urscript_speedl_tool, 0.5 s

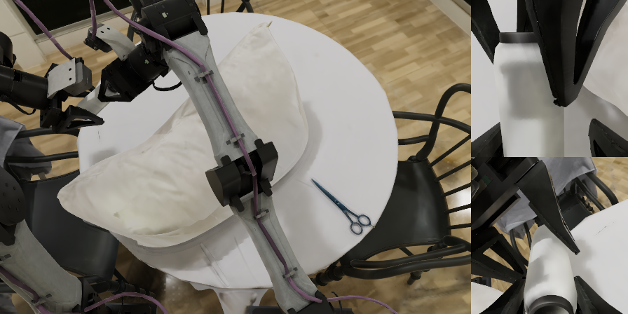R -235 516 394, -77 63 -11, 25 45 86, 33. L -272 547 381, 71 69 18, 21 3 -98, 58. Camera 771, 0 89 45, 100 0 0

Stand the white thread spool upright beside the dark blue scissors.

speedl(in_tool([-0.005, -0.015, -0.081, -0.04, -0.01, -0.01]), a=5) # right
rq_move(175) # right
speedl(in_tool([-0.033, -0.010, -0.048, 0.04, -0.07, -0.14]), a=5) # left
rq_move(90) # left
